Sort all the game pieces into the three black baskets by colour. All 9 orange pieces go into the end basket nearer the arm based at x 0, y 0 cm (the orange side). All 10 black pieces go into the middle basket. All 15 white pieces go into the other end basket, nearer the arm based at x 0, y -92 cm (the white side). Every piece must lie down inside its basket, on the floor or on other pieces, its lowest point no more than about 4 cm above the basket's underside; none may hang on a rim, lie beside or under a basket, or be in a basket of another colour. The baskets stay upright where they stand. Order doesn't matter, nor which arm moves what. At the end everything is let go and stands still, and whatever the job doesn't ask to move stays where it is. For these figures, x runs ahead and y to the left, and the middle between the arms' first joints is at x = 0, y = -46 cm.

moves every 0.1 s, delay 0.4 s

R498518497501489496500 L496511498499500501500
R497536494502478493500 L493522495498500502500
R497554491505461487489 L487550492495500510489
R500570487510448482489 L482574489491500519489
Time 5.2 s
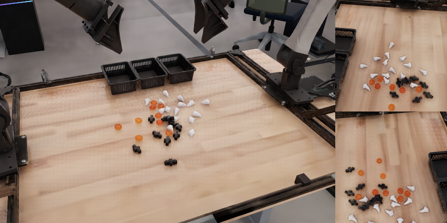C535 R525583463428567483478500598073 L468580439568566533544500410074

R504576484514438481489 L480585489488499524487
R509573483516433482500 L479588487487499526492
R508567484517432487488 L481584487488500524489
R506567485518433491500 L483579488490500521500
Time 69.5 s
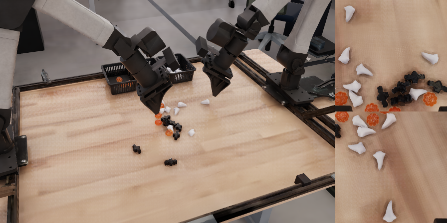C535 R541637471449586501502500600033 L494635443553584511519501402029

R490498501499500503500 L504499497
R492499501 L503499496
R494499501 L502500496
R495499500 L501500497
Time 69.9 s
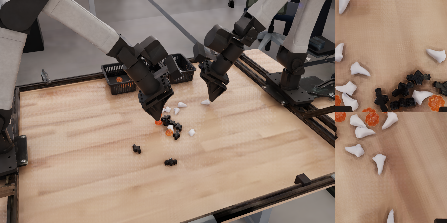C535 R539640471448585501502500600033 L494640443552585510519500402029

R496499499
R497499499
R497498499
R498498500
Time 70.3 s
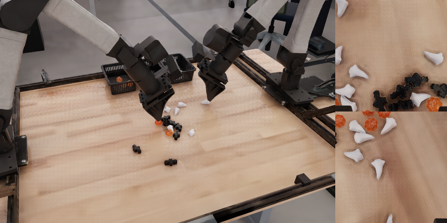C535 R537640471447585501502501600033 L495640442553584510518500402029

R498497500
R498498500
R498498500
hold
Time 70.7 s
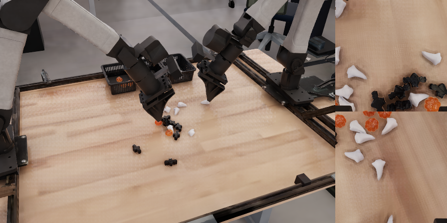C535 R537641471447585500502501600033 L495640442553584509517500402029

hold
hold
hold
R501505500 L500505500
R501510500 L499510500
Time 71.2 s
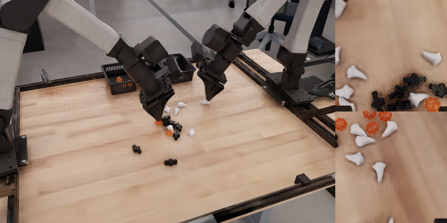C535 R536640471446584500502501600033 L495640442553584509517500401029

R501513500 L499513500
R502514500 L499514500
R504513501 L499512500
R506513501 L499510500
R507511501 L500506500
R507509501 L499504500
R508508501 L499504500
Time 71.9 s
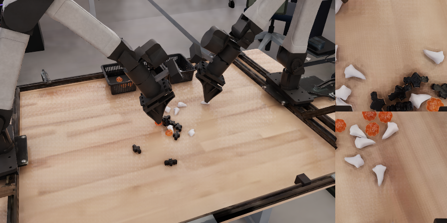C535 R535642471445584500502501600033 L495643442552585509517500401029

R508508501 L498504500
R508507501 L498504500
R505504501 L498503499
L499502500
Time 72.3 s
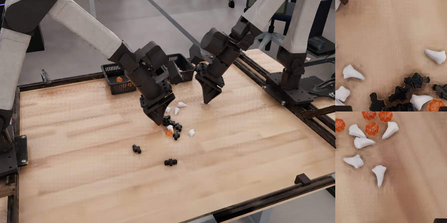C535 R535643471445583500502501600033 L496644442553584509517500401029

hold
hold
hold
hold
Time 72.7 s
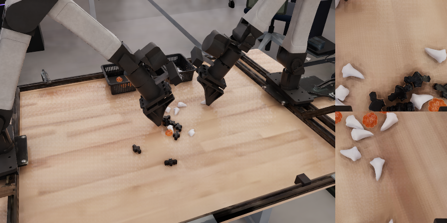C535 R537645471446584500502501600033 L495645442553585509517500401029

R500500500500500501467 L499500500500499500471
R500500500500500501467 L499501500500499500471
R500499500500500500480 L499500500500499500481
R500499500500500500484 L499500500500499500482
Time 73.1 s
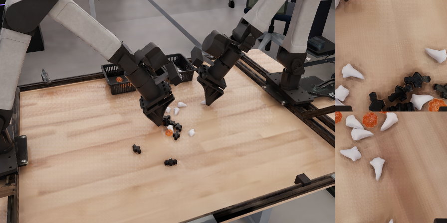C535 R537645471446584500502501600033 L495645442553584509517500401029

R500499500500500500484 L499500500500499500482
R500499500500500500484
hold
hold
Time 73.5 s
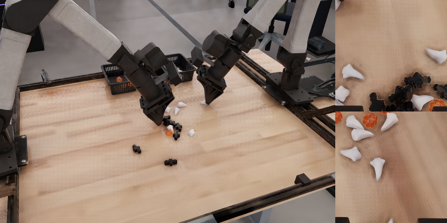C535 R537645471446584500502501600017 L496645442553584509517500401019

hold
hold
hold
hold
